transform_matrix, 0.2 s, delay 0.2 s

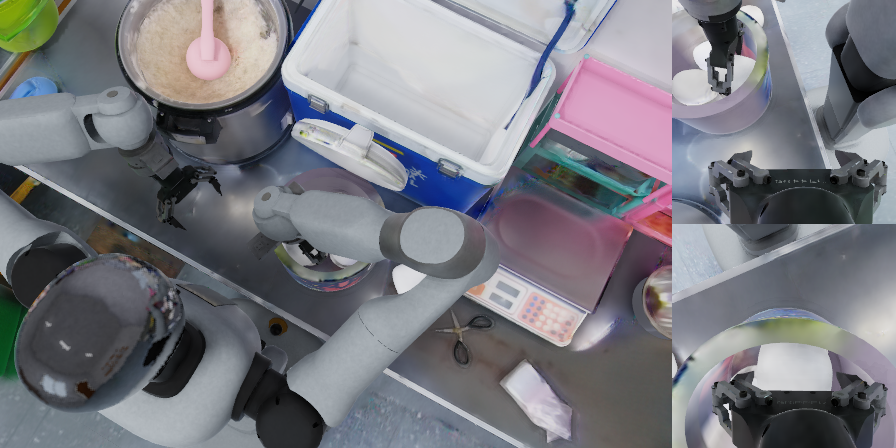R 305 -41 125, 11 -5 -99, 37 93 -1, 100. L 235 158 237, -11 -41 -90, -97 24 0, 101. Camera 76 -245 1397, 23 12 -97, 48 -88 0
right matrix: -0.924 0.366 0.108 0.305 0.362 0.931 -0.049 -0.041 -0.119 -0.006 -0.993 0.125; gripper: 0.100
left matrix: -0.220 -0.970 -0.105 0.235 -0.877 0.244 -0.414 0.158 0.427 0.001 -0.904 0.237; gripper: 0.101

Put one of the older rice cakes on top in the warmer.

right matrix: -0.924 0.368 0.103 0.306 0.364 0.930 -0.053 -0.041 -0.115 -0.012 -0.993 0.142; gripper: 0.101
left matrix: -0.219 -0.970 -0.106 0.235 -0.877 0.244 -0.414 0.158 0.427 0.002 -0.904 0.237; gripper: 0.102
